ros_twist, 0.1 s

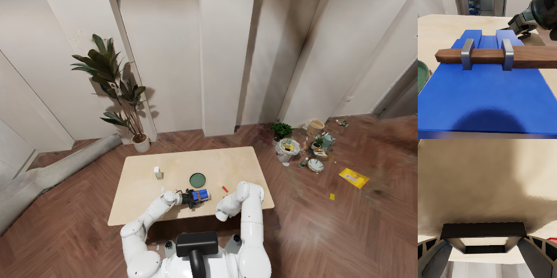R 450 -268 9, 53 -47 -71, 67 75 1, 68. L 480 4 14, 18 -85 -49, -98 -20 -1, 65. Camera -78 -30 1257, 68 -5 -73, -7 -100 0

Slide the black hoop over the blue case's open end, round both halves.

right_twist: {linear: {x: 0.008, y: 0.041, z: 0.071}, angular: {x: 0.32, y: 0.17, z: -0.08}}
right_gripper: {position: 0.027}
left_twist: {linear: {x: 0.004, y: 0.006, z: 0.022}, angular: {x: -0.31, y: -0.09, z: -0.01}}
left_gripper: {position: 0.023}
